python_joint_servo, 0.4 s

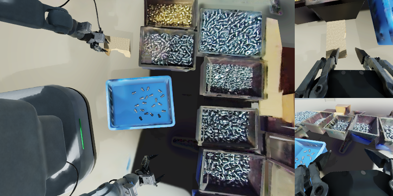R joints -91 69 24 115 20 -27 8, 423 -222 238, 81 9 -58, 12 -99 2, 101. L joints 128 -30 -50 -104 -45 21 9, 235 467 158, 44 -9 -90, -29 -96 -5, 51. Camera 400 56 1058, 2 8 -100, 98 -18 0
right.servo_j([-1.592, 1.199, 0.411, 2.010, 0.342, -0.471, 0.139])
right.gripper.move(0.101)
left.servo_j([2.229, -0.532, -0.873, -1.816, -0.784, 0.366, 0.153])
left.gripper.move(0.051)

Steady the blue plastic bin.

left.servo_j([2.158, -0.454, -0.867, -1.605, -0.875, 0.282, 0.395])
left.gripper.move(0.101)
